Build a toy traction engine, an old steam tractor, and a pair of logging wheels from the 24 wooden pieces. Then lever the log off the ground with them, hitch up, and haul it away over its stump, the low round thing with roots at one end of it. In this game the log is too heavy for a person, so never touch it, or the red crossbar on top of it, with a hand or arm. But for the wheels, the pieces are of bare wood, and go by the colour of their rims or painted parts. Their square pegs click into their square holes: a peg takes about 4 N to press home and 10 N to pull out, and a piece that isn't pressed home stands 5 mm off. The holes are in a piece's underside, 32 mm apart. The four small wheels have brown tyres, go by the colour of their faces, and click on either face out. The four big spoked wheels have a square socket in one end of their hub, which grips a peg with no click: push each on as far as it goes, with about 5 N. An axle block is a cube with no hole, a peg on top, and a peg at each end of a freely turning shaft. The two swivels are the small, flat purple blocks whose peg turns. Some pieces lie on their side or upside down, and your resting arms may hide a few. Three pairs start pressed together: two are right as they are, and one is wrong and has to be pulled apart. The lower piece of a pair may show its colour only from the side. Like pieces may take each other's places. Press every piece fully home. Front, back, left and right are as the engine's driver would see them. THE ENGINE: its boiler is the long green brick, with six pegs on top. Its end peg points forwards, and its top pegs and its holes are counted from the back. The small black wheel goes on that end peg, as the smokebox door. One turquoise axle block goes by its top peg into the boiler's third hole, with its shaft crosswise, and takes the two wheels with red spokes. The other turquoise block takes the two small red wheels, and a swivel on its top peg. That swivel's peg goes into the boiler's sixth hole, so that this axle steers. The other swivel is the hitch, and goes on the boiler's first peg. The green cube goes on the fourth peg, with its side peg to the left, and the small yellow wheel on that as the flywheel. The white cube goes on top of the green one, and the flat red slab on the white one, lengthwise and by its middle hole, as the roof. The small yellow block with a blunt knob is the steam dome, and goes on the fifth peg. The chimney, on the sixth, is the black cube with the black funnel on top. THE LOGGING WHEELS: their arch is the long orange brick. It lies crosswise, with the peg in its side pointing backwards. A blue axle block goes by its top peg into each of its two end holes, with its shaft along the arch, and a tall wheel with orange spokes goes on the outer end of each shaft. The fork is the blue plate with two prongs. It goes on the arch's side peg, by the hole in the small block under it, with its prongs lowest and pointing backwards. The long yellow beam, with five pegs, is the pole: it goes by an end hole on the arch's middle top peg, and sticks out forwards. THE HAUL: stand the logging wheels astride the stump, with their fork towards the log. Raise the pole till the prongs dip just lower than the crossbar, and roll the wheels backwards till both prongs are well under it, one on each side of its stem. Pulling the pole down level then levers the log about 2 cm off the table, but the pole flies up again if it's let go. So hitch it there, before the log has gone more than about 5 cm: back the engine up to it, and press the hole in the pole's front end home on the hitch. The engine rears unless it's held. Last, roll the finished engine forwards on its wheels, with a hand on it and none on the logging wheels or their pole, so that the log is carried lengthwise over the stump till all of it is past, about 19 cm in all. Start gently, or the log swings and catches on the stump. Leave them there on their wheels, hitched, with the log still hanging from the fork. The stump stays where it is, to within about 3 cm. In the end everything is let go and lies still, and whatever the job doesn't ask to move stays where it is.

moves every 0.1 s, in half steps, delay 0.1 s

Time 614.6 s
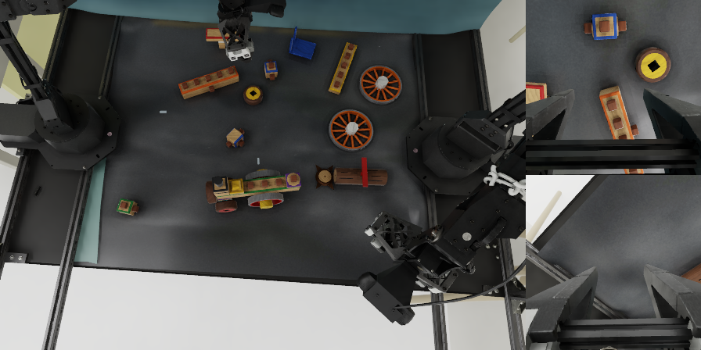C574 R566667261503600495429506570043 L484677388518598499503498400064

L417532610505508534500
L426542593503504528500
L457548558503502516500
L483550533500502506500
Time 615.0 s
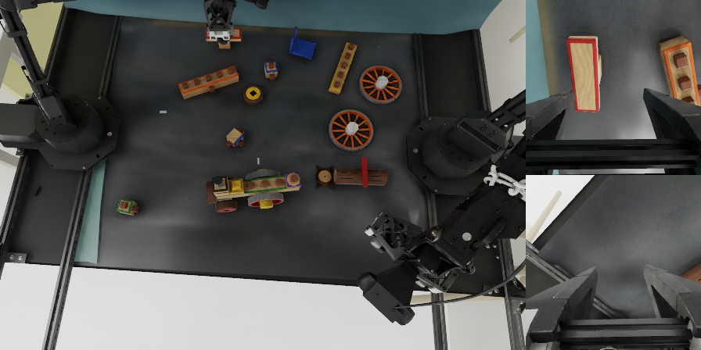C574 R566667261503600495429506570043 L471684404501600500499500400064

L497534514
L498516508
L496502508
L496500508
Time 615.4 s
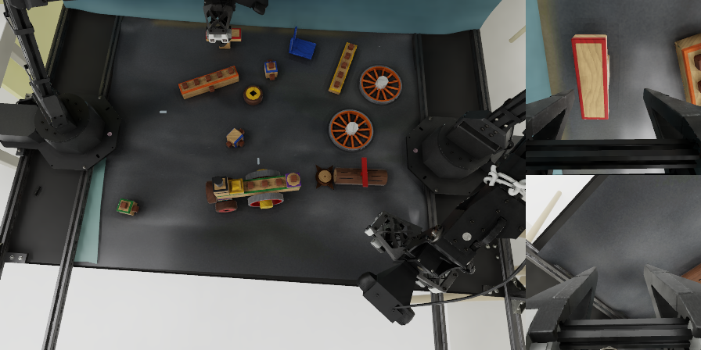C574 R566667261503600495429506570043 L471688405500600500498500400064

L496500506
L496500506
L496500508
L498498506
L500498504
L502496502
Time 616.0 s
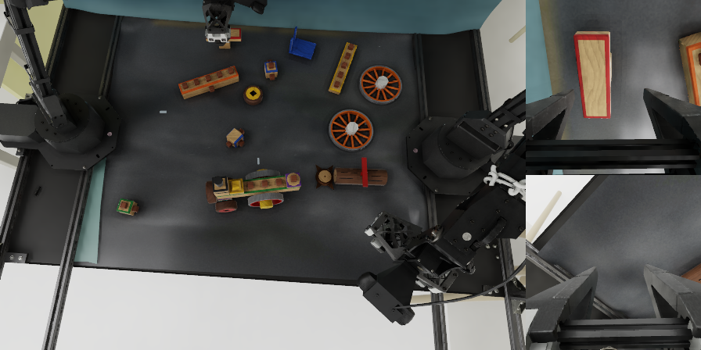C574 R566667261503600495429506570043 L470688405499600500498500400064

L504498500
L504496502
L504498500
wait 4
L502522498502500500500
L502546494504500502500
L498558492
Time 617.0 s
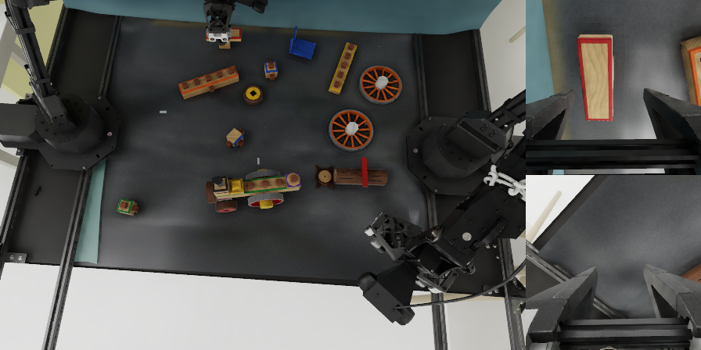C574 R566667261503600495429506570043 L470690407501600502499502400064

L498558492
L498548492
L498536490
L494524490494500502500
